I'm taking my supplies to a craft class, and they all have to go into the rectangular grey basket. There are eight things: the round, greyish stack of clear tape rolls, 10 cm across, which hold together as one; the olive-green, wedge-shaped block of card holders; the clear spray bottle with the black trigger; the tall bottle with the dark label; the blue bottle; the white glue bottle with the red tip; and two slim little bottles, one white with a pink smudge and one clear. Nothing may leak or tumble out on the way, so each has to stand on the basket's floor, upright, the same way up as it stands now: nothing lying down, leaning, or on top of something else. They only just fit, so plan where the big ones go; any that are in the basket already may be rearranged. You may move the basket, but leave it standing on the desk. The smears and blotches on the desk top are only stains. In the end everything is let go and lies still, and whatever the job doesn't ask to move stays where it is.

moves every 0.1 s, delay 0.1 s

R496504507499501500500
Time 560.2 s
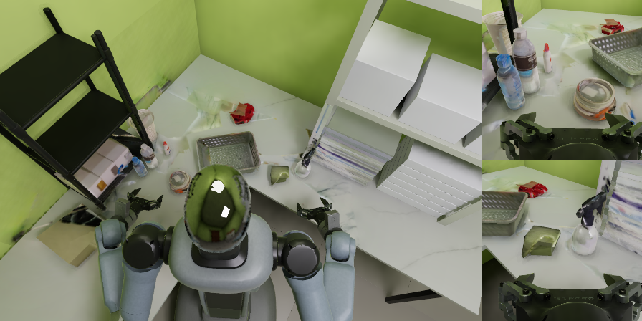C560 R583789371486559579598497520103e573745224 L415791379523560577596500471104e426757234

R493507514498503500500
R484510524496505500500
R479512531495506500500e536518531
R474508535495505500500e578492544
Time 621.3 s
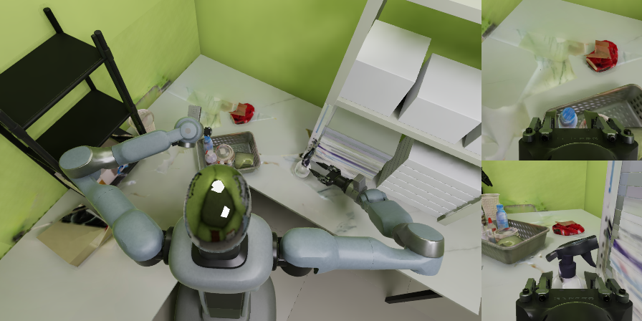C560 R592789413438534570575499567049e635701296 L469763440508583556599500486043e380706360

R485509515
R485509514
R489507512
R491506508
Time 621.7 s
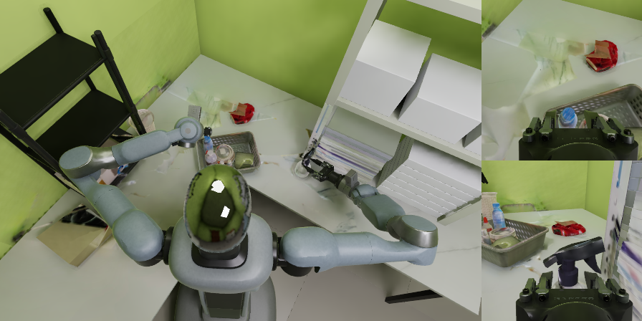C560 R586792419437534570574499567049e635703302 L469763440508583556599500486043e380706360

R496504504499500500460
R499502501499500500460
R501501500500500500463
R501501500500500500471
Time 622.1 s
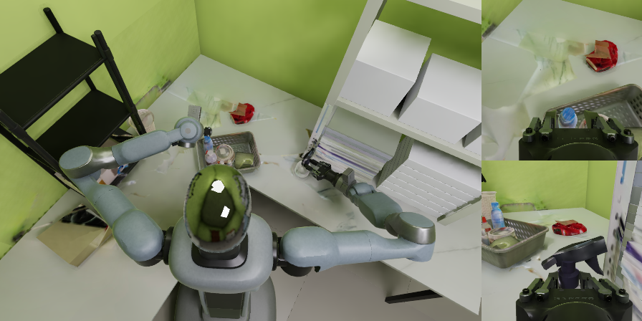C560 R586793420437535570574500567031e635703304 L469763440508583556599500486043e380706360

R500501500500500500471
R500501500500500500471
R497491501
R494481502
R479469507501503501490
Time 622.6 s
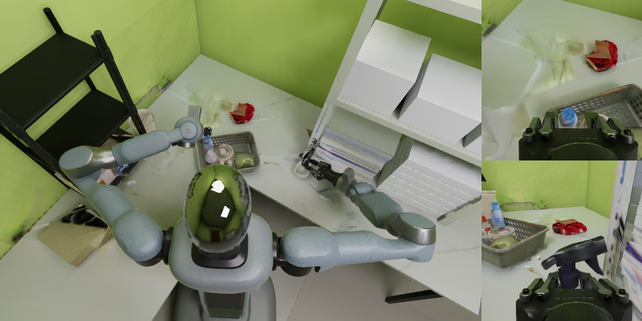C560 R585791420438536570575500567031e635703302 L469763440508583556599500486043e380706360

R465463513501505501490
R446465514501505501490
R440468517502505501490
R434473516501504501490
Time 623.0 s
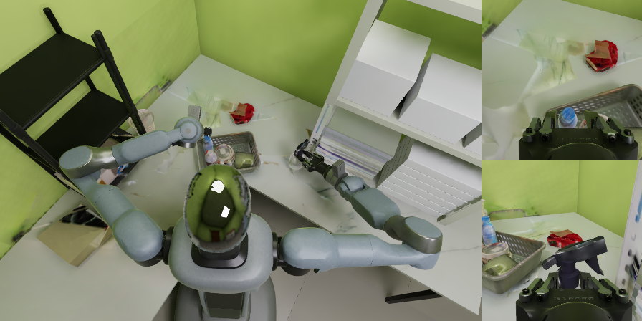C560 R570780427446536576581499558031e635702300 L469763440508583556599500486043e380706360

R434474518501504501490e497512521
R434477518501504502490e495517528
R435482517501504502490
R435486519
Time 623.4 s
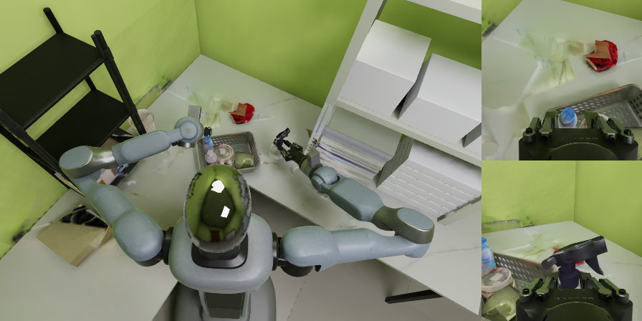C560 R547772436452535580586499551031e633706312 L469763440508583556599500486043e380706360

R436485521500501501490
R440488524
R441491523501500500490e476528545
R453497521e476528536
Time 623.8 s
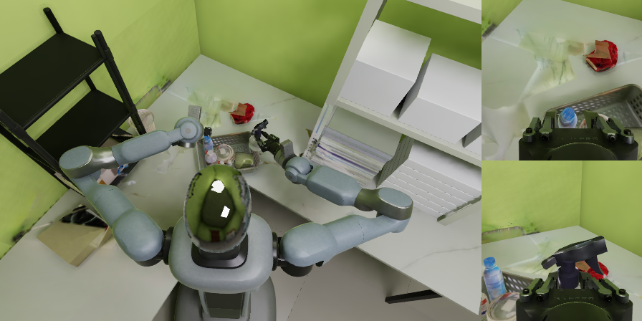C560 R522768446453536581587499550031e626713330 L469763440508583556599500486043e380706360

R462500518
R476505514
R484506510
R495504506
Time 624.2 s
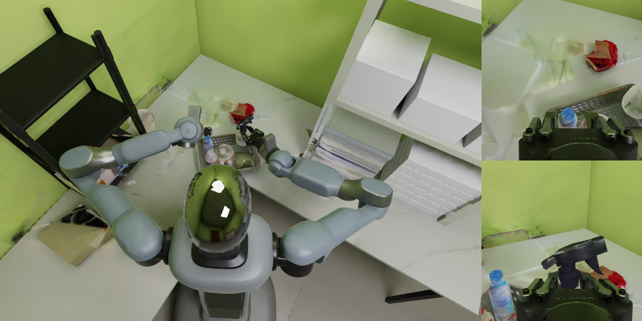C560 R511770451453535581587500550031e620720340 L469763440508583556599500486043e380706360

R498500502
hold
hold
R500506501
R500514502
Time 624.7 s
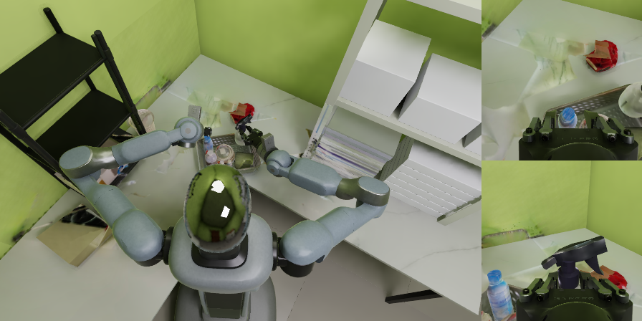C560 R511771452453535581587499550031e618721342 L469763440508583556599500486043e380706360

R499527502
R499532502
R500534501
R501533501e493521498
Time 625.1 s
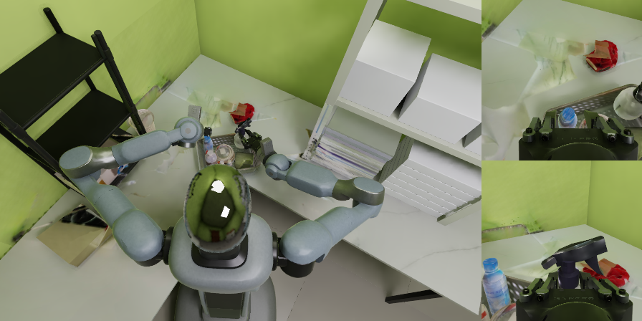C560 R510782453453535581587500550031e616726342 L469763440508583556599500486043e380706360

R500526500e494519497
R501521500
R500512502
R500510501
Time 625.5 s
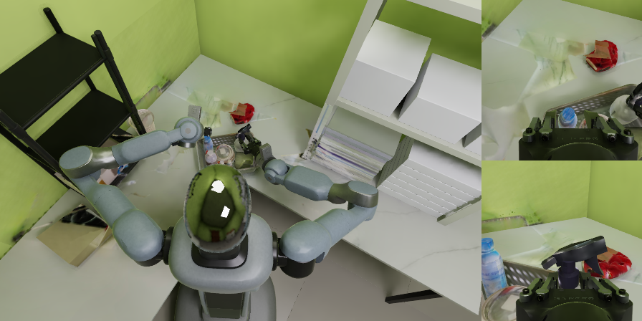C560 R511791453454535581587500550031e614731342 L469763440508583556599500486043e380706360

R499506500
R499502500
hold
hold
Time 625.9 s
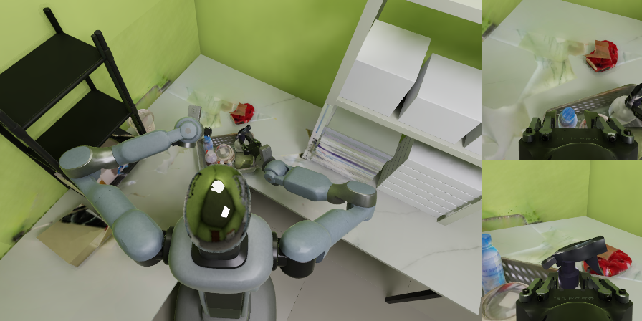C560 R511792453454535581587500550031e614731342 L469763440508583556599500486043e380706360

R499501499500500501516
R499501499500500501516
R503498493500500500513
R507495488
R513491479
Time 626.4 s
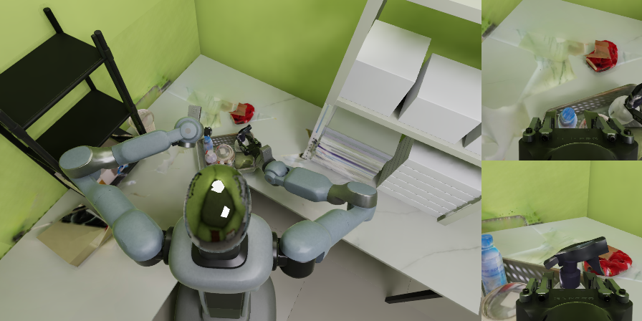C560 R512791451454534582587500550044e616730340 L470763440508583556599500486043e380706360

R515490473
R516485469
R515480468
R513479473
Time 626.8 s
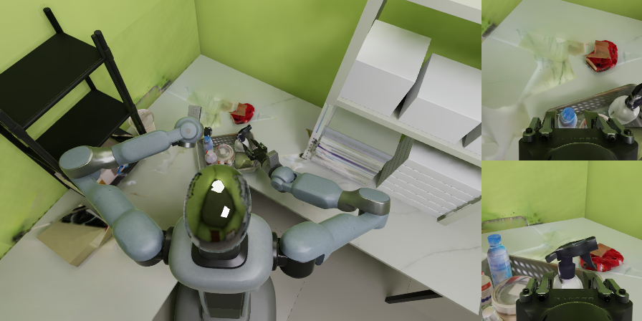C560 R519785440454535582587500549044e623726332 L470763440508583556599500486043e380706360

R510480477e515490475
R507485483e510494481
R505489487
R502495493
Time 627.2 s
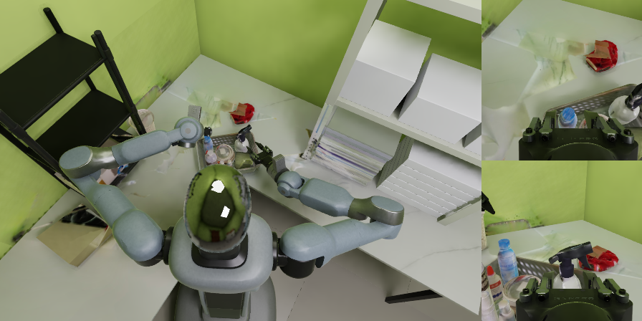C560 R522779433454535582587500550044e627722324 L470763440508583556599500486043e380706360

R501498498
hold
hold
hold
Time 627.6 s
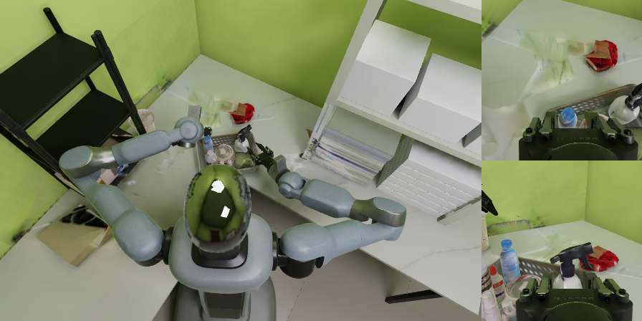C560 R522779432453535581587500550044e628721323 L470763440508583556599500486043e380706360

hold
hold
hold
hold
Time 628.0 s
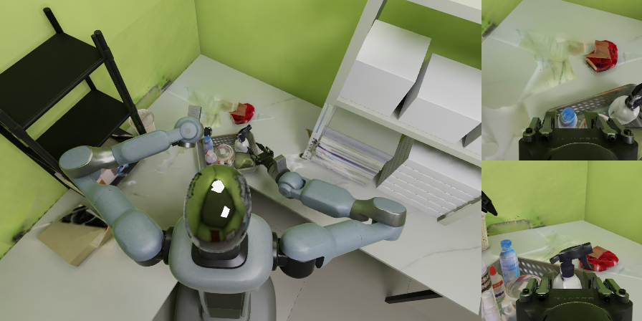C560 R522779433453535581587500550044e628721323 L470763440508583556599500486043e380706360

hold
hold
hold
hold
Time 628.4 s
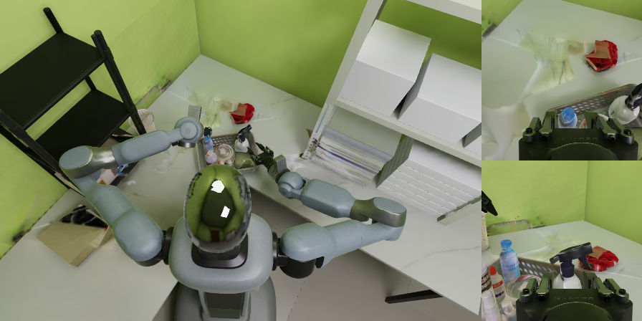C560 R522779432453535581587500550044e628721323 L470763440508583556599500486043e380706360

hold
hold
hold
hold
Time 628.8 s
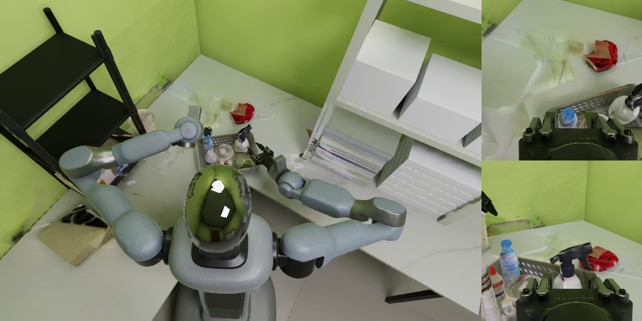C560 R522779432453535581587500550044e628721323 L470763440508583556599500486043e380706360

done
